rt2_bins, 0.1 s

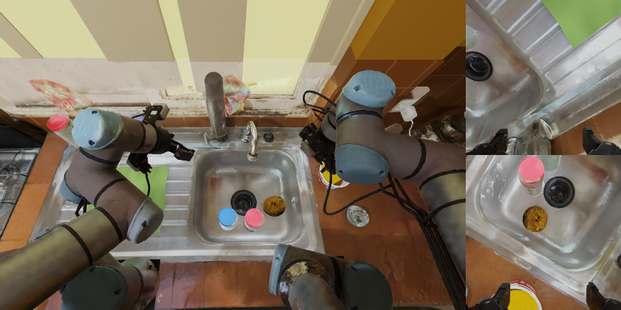R 345 -260 178, 3 -5 -100, 87 50 0, 88. L 401 156 170, 38 -31 -87, 64 76 0, 87. Camera 75 3 754, 44 -2 -90, -1 -100 1

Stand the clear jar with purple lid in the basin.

0 128 128 128 128 128 128 0 147 154 127 128 127 152 0
